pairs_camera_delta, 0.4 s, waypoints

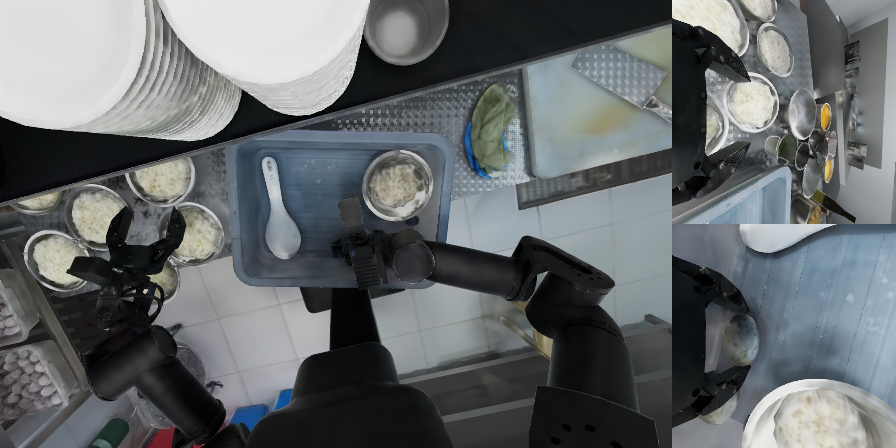R 61 41 823, 3 -14 99, 97 -25 -6, 93. L -413 -48 667, 0 -91 41, 100 0 -1, 103. Camera 805, 0 23 -97

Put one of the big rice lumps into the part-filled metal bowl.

R: position x=+0 y=+0 z=-5 rotation rx=+0.0 ry=+0.1 rz=-0.5 grip=-6
